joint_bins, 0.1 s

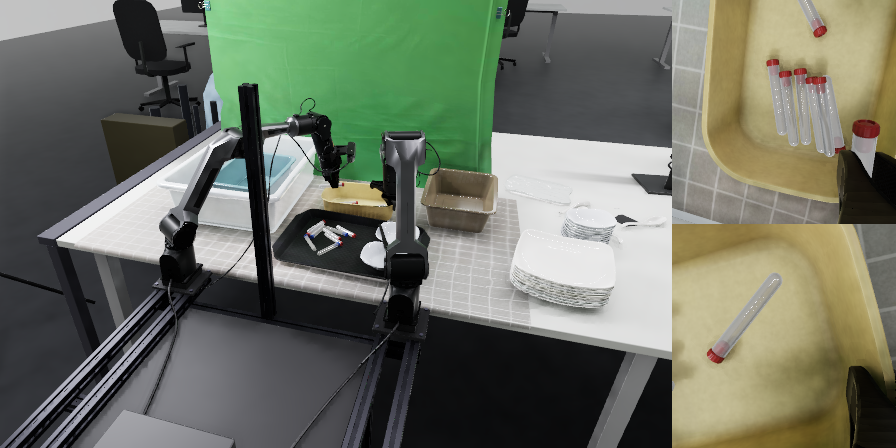R joints 15 115 -81 -8 40 32, 446 -192 57, 33 -1 -94, -18 -98 -6, 8. L joints -36 128 -120 -1 69 46, 430 -4 118, 22 -18 -96, -96 -20 -18, 10. Camera -906 -398 774, 83 24 -50, 28 -96 0

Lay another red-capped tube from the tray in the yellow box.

128 128 128 128 128 128 5 130 133 120 128 129 127 11
